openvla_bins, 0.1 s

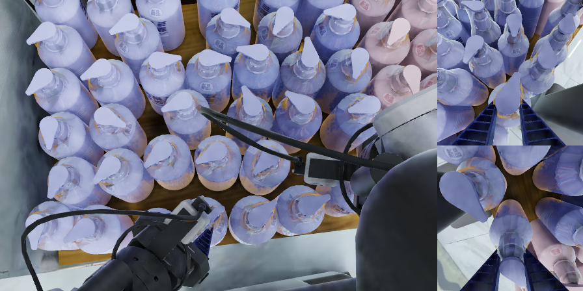R 228 62 780, -1 19 98, 14 -97 19, 32. L -26 116 768, 48 -36 80, 74 66 -14, 32. Camera 978, 0 -20 -98

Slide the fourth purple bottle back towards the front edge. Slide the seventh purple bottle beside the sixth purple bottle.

127 131 127 128 127 119 0 128 129 127 128 129 129 0
